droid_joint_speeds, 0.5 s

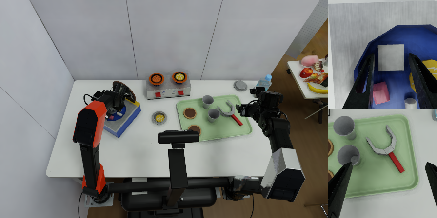R joints -8 76 -69 32 7 -5, 300 -351 228, 76 -1 -65, -1 -100 0, 86. L joints -16 111 -84 47 34 -68, 369 315 78, 31 48 -82, 83 -55 -1, 41. Camera -169 40 955, 53 -2 -85, -1 -100 1

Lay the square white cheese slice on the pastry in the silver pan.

[0.00, 0.00, 0.00, 0.00, 0.00, 0.00, 0.09, 0.00, -0.01, 0.00, -0.03, 0.00, 0.01, 0.69]
